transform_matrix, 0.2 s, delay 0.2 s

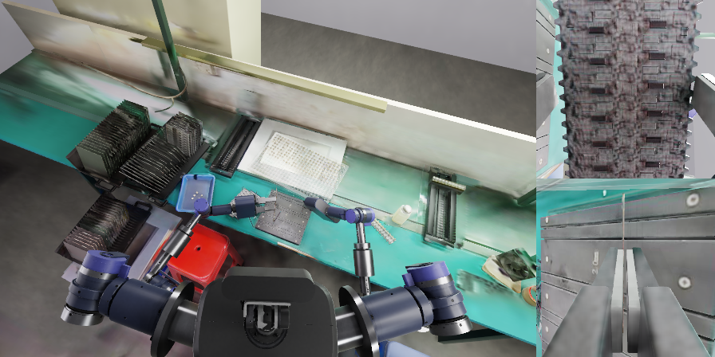R 513 -182 61, 50 46 -73, -23 -74 -63, 1. L 482 -20 131, 17 -99 -1, 0 -1 100, 76. Camera -119 6 1272, 54 0 -84, 3 -100 2
right matrix: 0.833 -0.232 0.502 0.513 -0.485 -0.742 0.462 -0.182 0.266 -0.629 -0.731 0.061; gripper: 0.001
left matrix: 0.985 0.003 0.170 0.482 0.170 -0.010 -0.985 -0.020 -0.001 1.000 -0.010 0.131; gripper: 0.076

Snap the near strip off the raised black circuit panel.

right matrix: 0.751 -0.368 0.548 0.512 -0.630 -0.646 0.430 -0.166 0.196 -0.669 -0.717 0.041; gripper: 0.000
left matrix: 0.985 0.008 0.171 0.479 0.171 -0.011 -0.985 -0.020 -0.006 1.000 -0.012 0.127; gripper: 0.062
